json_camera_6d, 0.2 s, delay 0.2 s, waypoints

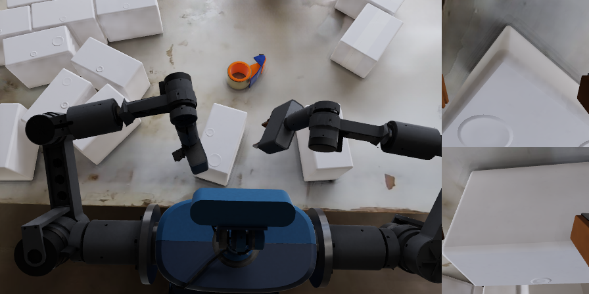R 121 -35 990, -38 16 91, -40 86 -32, 68. L -76 30 964, 1 32 95, -37 -88 30, 68. Camera 1100, 1 -33 -94
{"right": {"position": [0.121, -0.035, 0.990], "rotation": [0.833, 0.486, 0.264, -0.399, 0.859, -0.322], "gripper": 0.068}, "left": {"position": [-0.076, 0.030, 0.964], "rotation": [-0.930, 0.349, -0.113, -0.367, -0.879, 0.304], "gripper": 0.068}}

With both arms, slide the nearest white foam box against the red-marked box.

{"right": {"position": [0.111, -0.030, 0.988], "rotation": [0.826, 0.484, 0.290, -0.392, 0.862, -0.321], "gripper": 0.068}, "left": {"position": [-0.077, 0.005, 0.972], "rotation": [-0.970, 0.235, 0.056, -0.200, -0.913, 0.355], "gripper": 0.068}}
